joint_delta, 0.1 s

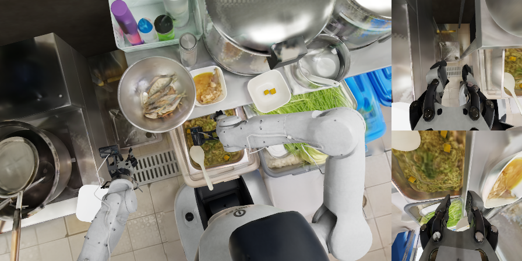R joints -149 80 132 -103 0 3 43, 406 -55 45, 26 5 -96, 97 -4 26, 36. L joints 86 -13 -61 -122 12 30 -21, 400 328 47, 66 -10 -74, -9 -99 5, 32. Camera 344 61 1222, 5 -2 -100, -31 -95 0

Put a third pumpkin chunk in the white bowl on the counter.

R391610536599519596549499 L500500500500500500500501
